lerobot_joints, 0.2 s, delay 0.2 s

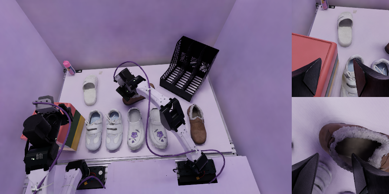R joints 38 139 131 -49 -5 -9, 442 62 86, 36 40 -84, 76 -65 1, 57. L joints 7 34 53 -32 -1 0, 243 336 311, 96 14 -24, 14 -99 0, 56. Camera -100 -49 924, 53 0 -85, -5 -100 -3
{"right_j1.pos": 38.1, "right_j2.pos": 139.5, "right_j3.pos": 131.0, "right_j4.pos": -49.0, "right_j5.pos": -5.5, "right_j6.pos": -9.2, "right_grip.pos": 69, "left_j1.pos": 6.8, "left_j2.pos": 34.4, "left_j3.pos": 52.8, "left_j4.pos": -31.9, "left_j5.pos": -1.1, "left_j6.pos": -0.5, "left_grip.pos": 68}

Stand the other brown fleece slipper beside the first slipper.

{"right_j1.pos": 38.4, "right_j2.pos": 141.0, "right_j3.pos": 130.3, "right_j4.pos": -45.0, "right_j5.pos": -5.0, "right_j6.pos": -8.5, "right_grip.pos": 68, "left_j1.pos": 6.8, "left_j2.pos": 34.4, "left_j3.pos": 52.8, "left_j4.pos": -31.9, "left_j5.pos": -1.1, "left_j6.pos": -0.5, "left_grip.pos": 68}
